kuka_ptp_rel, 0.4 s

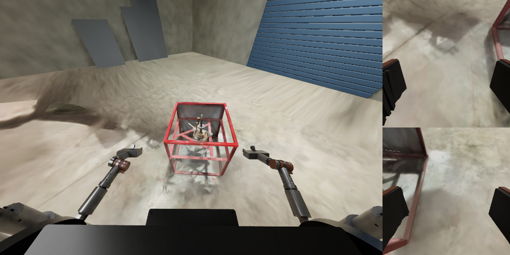R joints -102 78 113 -100 26 45 -11, 661 -472 347, 75 -1 -66, -1 -100 1, 72. L joints -82 -90 91 -101 15 46 -20, 668 468 353, 75 3 -66, 2 -100 -2, 72. Torso joints 155. Base. Camera 154 0 1115, 71 1 -70, 1 -100 0

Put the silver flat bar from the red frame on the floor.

SET_base({forward 19.0, left -6.7, turn_left 0.41})
